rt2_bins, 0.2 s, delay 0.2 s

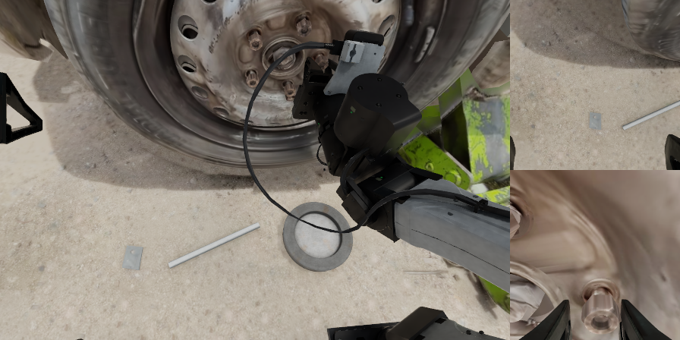R 409 -135 416, 100 1 -2, 1 -99 -14, 33. L 275 289 455, 48 -2 -88, -2 -100 1, 98. Camera 55 7 699, 50 -7 -86, -8 -100 4

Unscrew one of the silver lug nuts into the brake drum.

0 128 128 128 127 128 128 179 128 128 128 128 128 128 0
